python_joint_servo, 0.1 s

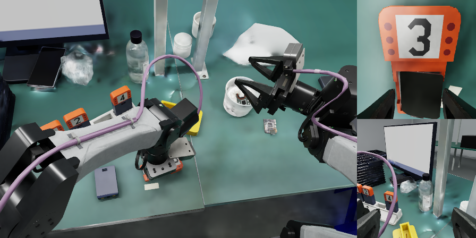R joints -15 73 32 41 -65 0, 343 -243 279, 64 76 0, 76 -64 0, 68. L joints -54 130 100 -61 -1 21, 253 -35 29, 1 3 -100, -97 -25 -1, 45. Camera -1 -1 707, 49 -15 -86, -16 -98 8
right.servo_j([-0.255, 1.277, 0.565, 0.716, -1.127, 0.004])
right.gripper.move(0.068)
left.servo_j([-0.949, 2.273, 1.742, -1.059, -0.019, 0.374])
left.gripper.move(0.045)

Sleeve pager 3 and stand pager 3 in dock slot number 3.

left.servo_j([-0.934, 2.249, 1.771, -1.080, -0.018, 0.371])
left.gripper.move(0.044)
